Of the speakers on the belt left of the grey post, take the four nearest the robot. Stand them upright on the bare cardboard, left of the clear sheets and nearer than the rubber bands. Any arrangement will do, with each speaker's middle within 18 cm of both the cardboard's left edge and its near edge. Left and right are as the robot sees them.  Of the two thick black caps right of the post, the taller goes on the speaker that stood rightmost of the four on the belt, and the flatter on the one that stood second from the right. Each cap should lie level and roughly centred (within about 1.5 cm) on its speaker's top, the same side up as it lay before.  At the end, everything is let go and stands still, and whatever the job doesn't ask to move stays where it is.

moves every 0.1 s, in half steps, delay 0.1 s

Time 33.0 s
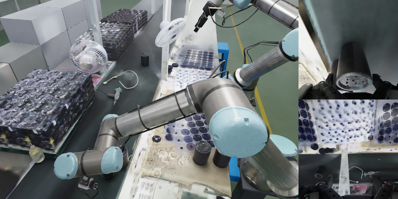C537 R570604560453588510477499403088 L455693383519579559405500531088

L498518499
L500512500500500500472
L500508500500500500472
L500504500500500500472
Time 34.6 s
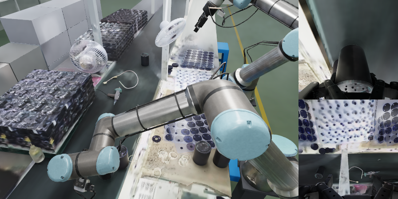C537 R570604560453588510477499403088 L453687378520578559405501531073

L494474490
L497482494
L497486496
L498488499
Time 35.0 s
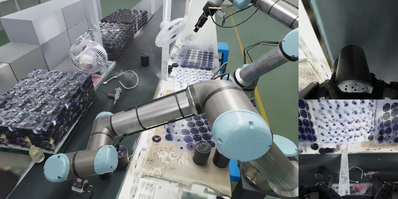C537 R570604560453588510477499403088 L453685377520578559405501531073

L498490499
L498490499
L498494499
hold
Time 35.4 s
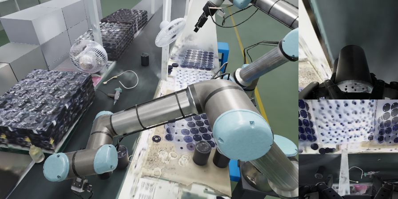C537 R570604560453588510477499403088 L453684377519579559405500531073

hold
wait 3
L507498499
L526490499500502500490
L558476496499506502490
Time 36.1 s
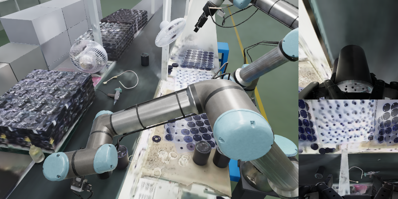C537 R570604560453588510477499403088 L454683377519579559405500531073

L598460493499510502490
L639448489497512501490
L681440487497516501490
L724438485497518501490
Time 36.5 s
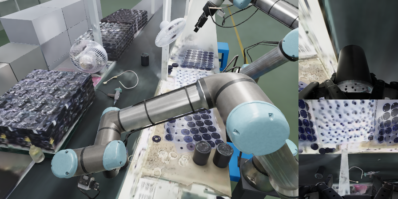C537 R570604560453588510477499403088 L465678376521579557406500535073

L761442484498520499490
L711458487500516500490
L734468487500518500490
L757480488500520500490
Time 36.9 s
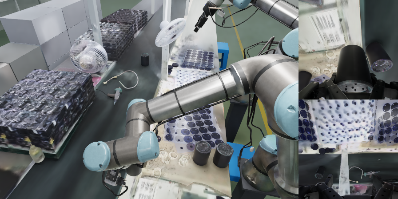C537 R570604560453588510477499403088 L493672374525580555409500542073

L707488490500516500490
L737498490500518500490
L757512491501520498490
L708514493501516498490
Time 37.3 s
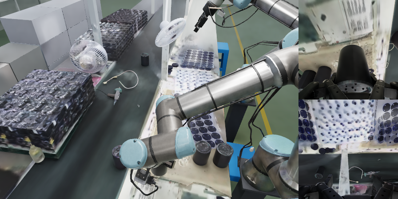C537 R570604560453588510477499403088 L521670373529580553413500548073

L731526492501516498490
L740540492501518498490
L754552493501518498490
L700546495501514498490
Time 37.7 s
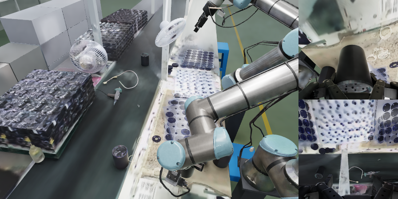C537 R570604560453588510477499403088 L549673372533579551416500555073

L691552495501514498490
L671552497501512498490
L653550496501512498490
L623542498500510500490
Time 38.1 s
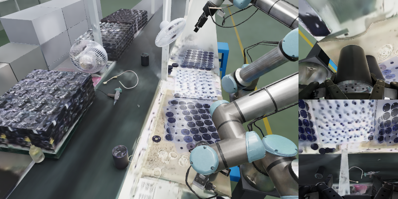C537 R570604560453588510477499403088 L572679371536579549420500559073

L583530499500506500490
L548520500
L525512500
L512506500
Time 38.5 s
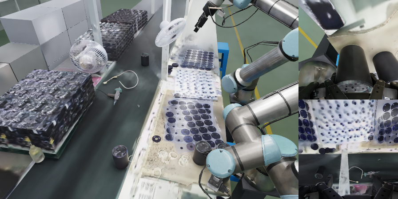C537 R570604560453588510477499403088 L581682371538579549421500561073

L507504499
L504502500
hold
hold
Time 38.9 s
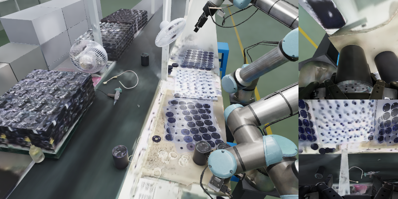C537 R570604560453588510477499403088 L582683371538579548421500562073

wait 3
L498512499
L498524499
L500526500
L500528500
L500524500
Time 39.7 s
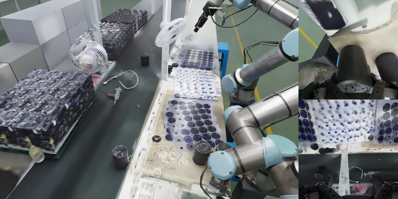C537 R570604560453588510477499403088 L582685371538579548421500562073

L500518500500500500515
L500514500500500500515
L500510500500500500515
L500506500501500498515
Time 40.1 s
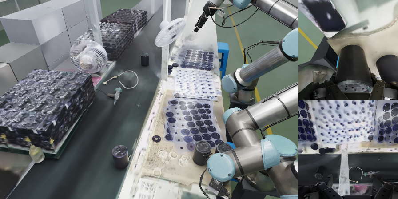C537 R570604560453588510477499403088 L582687371538579548421500562082

L500492500501500498512
L500478500
L500464500
L498456499
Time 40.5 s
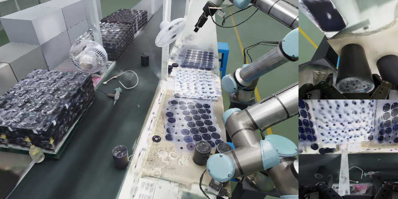C537 R570604560453588510477499403088 L582686371538579549421500562088

L499452502
L499450502
L499450502
L499448502
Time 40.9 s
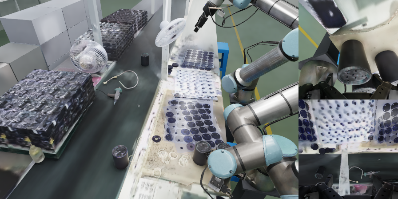C537 R570604560453588510477499403088 L582680371538579549421500562088

L500458500
L498470499
L498482499
L498490499
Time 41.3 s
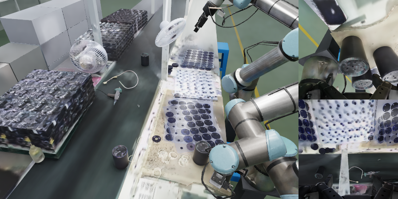C537 R570604560453588510477499403088 L582676371538578549421500562088

L498494499
hold
hold
hold
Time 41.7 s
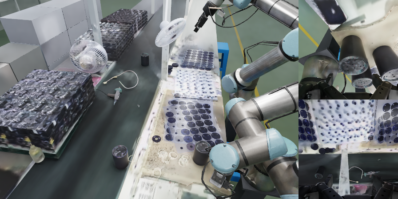C537 R570604560453588510477499403088 L582675371538578549421500562088

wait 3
L489498503
L455492507497494501500
L402482512496488503500
L340474520495478502500
L277468531494470503500
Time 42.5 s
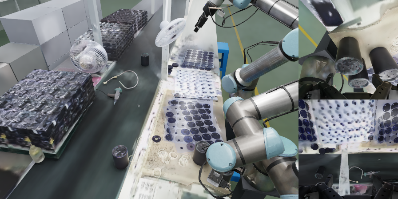C537 R570604560453588510477499403088 L572673372535580549419500558088

L221470541494464503500
L269478536496470503500
L238488546496466503500
L214502556499464502500
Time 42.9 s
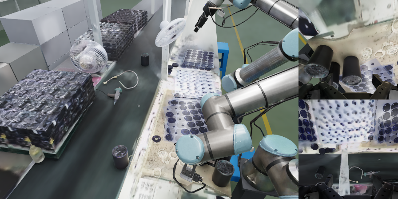C537 R570604560453588510477499403088 L545670376528581551412500548088

L269506547500470500500
L242520560502466501500
L229536571503464499500
L283534560503472499500
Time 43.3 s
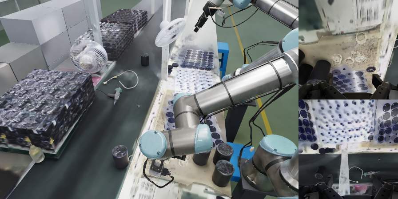C537 R570604560453588510477499403088 L514671382520581555406500535088

L272546567504470497500
L277556570505470498500
L283564573505470498500
L305564570505474498500
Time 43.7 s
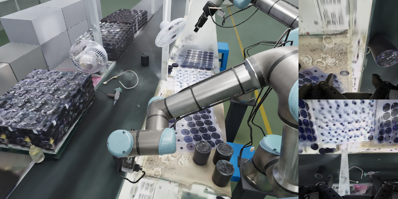C537 R570604560453588510477499403088 L483677391512580559402500521088

L351554557505480498500
L402538539504488497500
L445526524503492499500
L472514514
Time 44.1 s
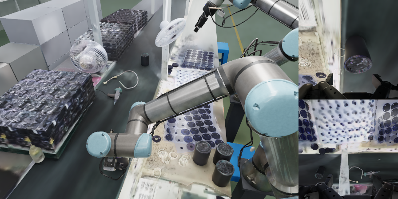C537 R570604560453588510477499403088 L469682396509579560401500515088

L488508509
L494506506
L498504503
L499504502
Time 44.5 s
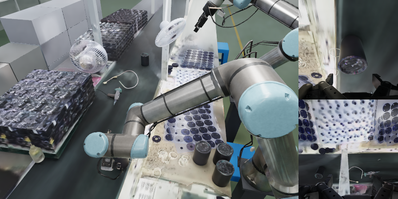C537 R570604560453588510477499403088 L468683397508579561401500514088

hold
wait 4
L500510500
L502522501
L502534501
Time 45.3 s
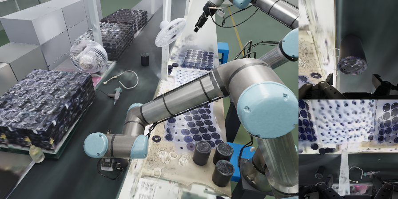C537 R570604560453588510477499403088 L467683397508579561401500514088

L502544501
L502548501
L500550500
L500552500
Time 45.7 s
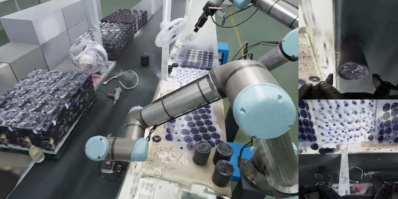C537 R570604560453588510477499403088 L467689397508579561401500514088

L500544500
L503538499
L503534499
L503526499
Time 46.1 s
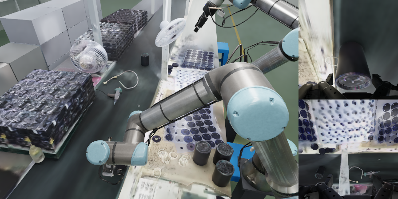C537 R570604560453588510477499403088 L468694397508579561401500514088

L501518498
L500512500500500500472
L500508500500500500472
L500504500500500500472
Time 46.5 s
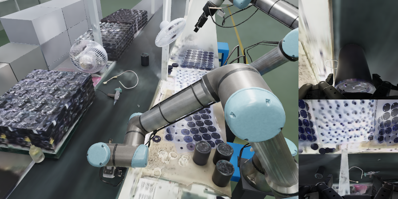C537 R570604560453588510477499403088 L467696397508579561401500514082

hold
L503490499501500498483
L503478499501500498487
L503466499501500498486
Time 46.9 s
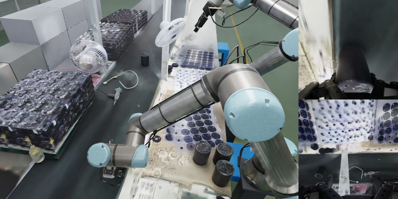C537 R570604560453588510477499403088 L468696397509579561401500514073

L500454500500500500486
L497456498
L497454498
L498452499
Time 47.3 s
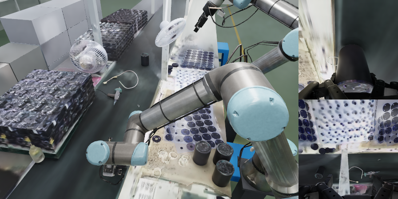C537 R570604560453588510477499403088 L468692397509579561401501514073

L498450499
L498446499
L498454499
L498466499
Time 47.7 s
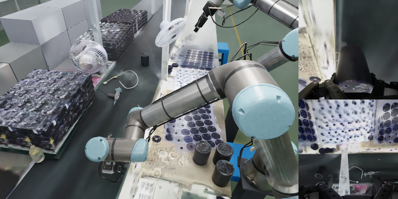C537 R570604560453588510477499403088 L468687397509579561401501514073

L498476499
L498484499
L498488499
L498490499
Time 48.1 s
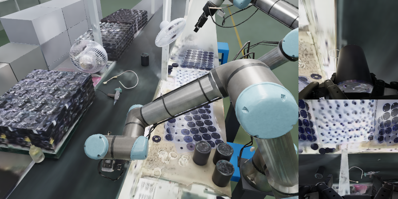C537 R570604560453588510477499403088 L468685397509579561401501514073

L498492499
L498496499
hold
hold
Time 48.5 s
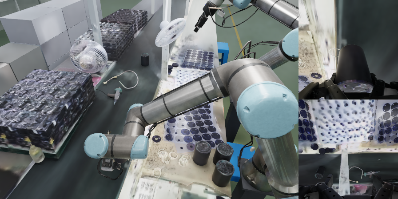C537 R570604560453588510477499403088 L468684397509579561401500514073

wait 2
L516498495500504500490
L565492482497512501490
L641482462495524502490
L727478439493540501490
L701480448496534500490
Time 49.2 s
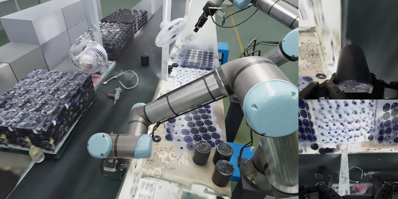C537 R570604560453588510477499403088 L481682393513580559403500522073

L761484435496544500490
L699490451498534499490
L757496442498542499490
L698500457500534500490
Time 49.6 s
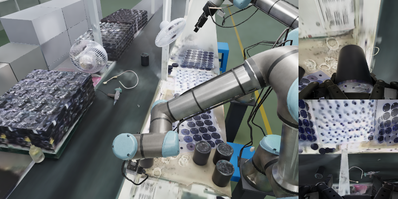C537 R570604560453588510477499403088 L505680387521581555407500536073

L750508450501542498490
L777516447504546497490
L728516458504536497490
L724520460505536496490
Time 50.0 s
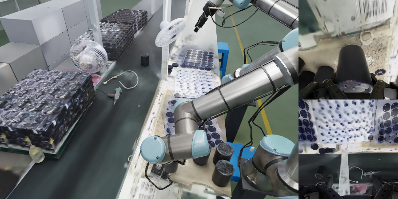C537 R570604560453588510477499403088 L535680381531580551414500551073

L677518471505528496490
L626514479504520497490
L580510488502512497490
L545506493501508498490
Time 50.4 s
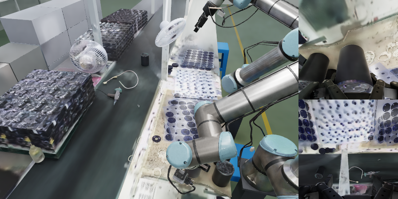C537 R570604560453588510477499403088 L554682378537579549420500560073

L523504497
L513502498
L507502499
L504502500
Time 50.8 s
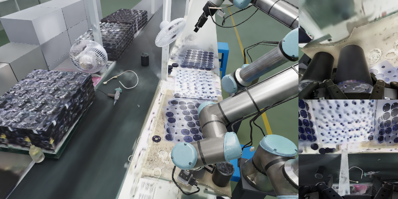C537 R570604560453588510477499403088 L557682377538579548421500562073

hold
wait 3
L497512501
L497524501
L498528499
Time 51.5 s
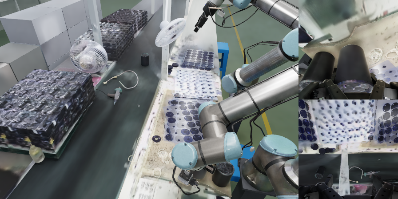C537 R570604560453588510477499403088 L557684377538579548422500562073

L498530499
L500526500
L500520500500498500515
L500514500500498500515
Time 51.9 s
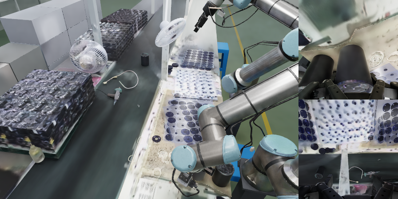C537 R570604560453588510477499403088 L557687377538579548422500562073

L500510500500498500515
L500506500500498500515
L500492500500500500512
L500478500
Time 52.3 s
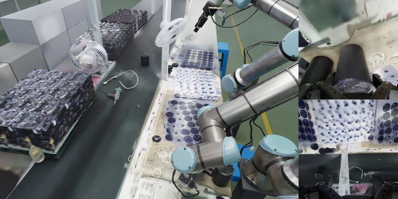C537 R570604560453588510477499403088 L557688377538579548421500562088

L500466500
L498456499
L498452499
L498450499
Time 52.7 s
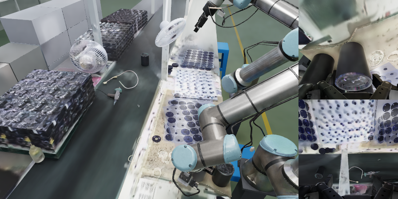C537 R570604560453588510477499403088 L557683377538579548421500562088

L498448499
L498448499
L498458499
L498470499
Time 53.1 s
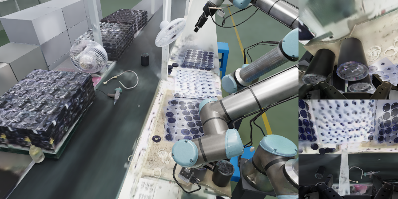C537 R570604560453588510477499403088 L557678377538579548421500562088

L498482499
L498490499
L498494499
hold
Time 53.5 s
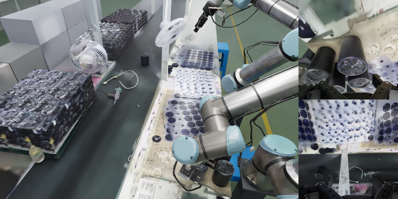C537 R570604560453588510477499403088 L557676377538579548421500562088

hold
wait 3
L496498486500492500500
L487488445501476503500
L482476389500456504500
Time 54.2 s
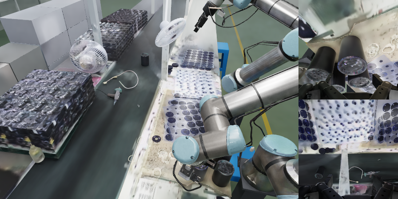C537 R570604560453588510477499403088 L557675376537579549420500561088

L483462334499434506500
L495452296498422508500
L511450288498420508500
L518456320499432506500
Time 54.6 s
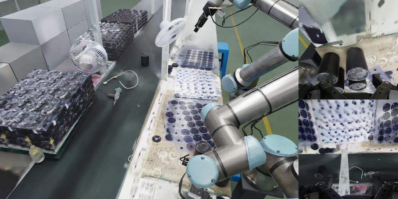C537 R570604560453588510477499403088 L555670353518580557406497533088

L520468374498452503500
L515480424499470502500
L509490459499484502500
L504496481500492500500
